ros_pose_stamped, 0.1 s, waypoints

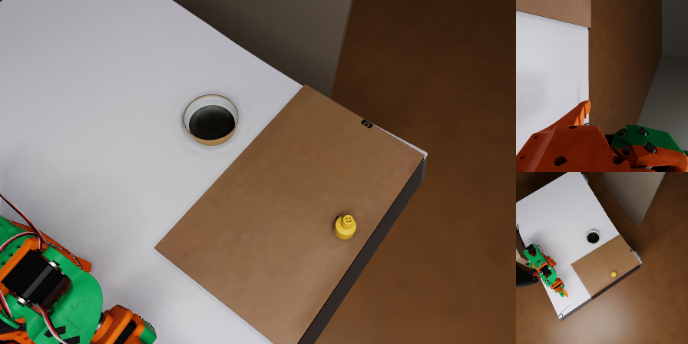R 141 -108 69, 65 -50 -57, 45 -35 82, 115. Camera 203 -145 544, 4 46 -89, 100 -7 0
pose: {position: {x: 0.1408, y: -0.1078, z: 0.0695}, orientation: {x: 0.796, y: 0.390, z: 0.209, w: 0.414}}
gripper: {position: 0.1152}

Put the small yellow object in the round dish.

pose: {position: {x: 0.1488, y: -0.1051, z: 0.0696}, orientation: {x: 0.808, y: 0.383, z: 0.214, w: 0.394}}
gripper: {position: 0.1047}
